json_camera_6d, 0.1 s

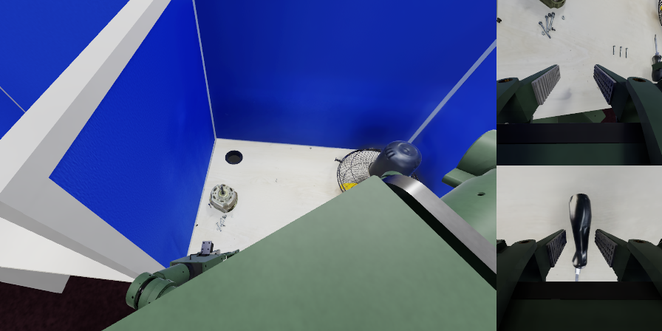R 319 291 776, -4 73 68, -99 -13 8, 48. L -64 271 723, 34 16 93, 94 -12 -32, 56. Base. Head -30 55. Camera 828, 1 -57 -82
{"right": {"position": [0.319, 0.291, 0.776], "rotation": [-0.146, 0.672, -0.726, -0.989, -0.127, 0.082], "gripper": 0.048}, "left": {"position": [-0.064, 0.271, 0.723], "rotation": [-0.058, -0.979, 0.193, 0.939, -0.119, -0.324], "gripper": 0.056}, "base": [0.000, 0.000, 0.000], "head": [-0.521, 0.961]}

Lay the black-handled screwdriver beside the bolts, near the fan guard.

{"right": {"position": [0.319, 0.294, 0.779], "rotation": [-0.146, 0.672, -0.726, -0.989, -0.127, 0.082], "gripper": 0.050}, "left": {"position": [-0.064, 0.270, 0.723], "rotation": [-0.059, -0.980, 0.192, 0.939, -0.119, -0.324], "gripper": 0.056}, "base": [0.000, 0.000, 0.000], "head": [-0.521, 0.958]}
